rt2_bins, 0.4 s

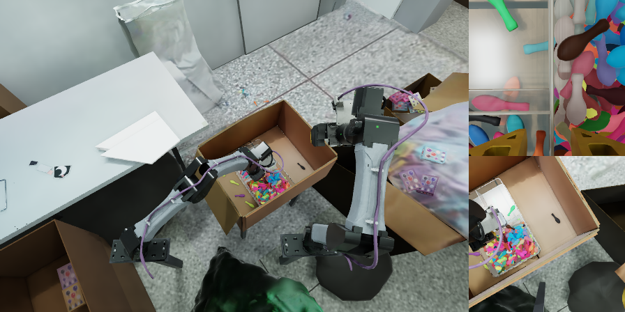R 272 -347 325, 48 2 -88, 2 -100 -1, 93. L 343 -145 -110, 14 -23 -96, -86 -51 0, 23. Camera -127 -48 988, 46 0 -89, -3 -100 -2

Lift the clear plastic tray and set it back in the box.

0 128 128 128 128 128 128 0 128 128 128 128 128 128 194
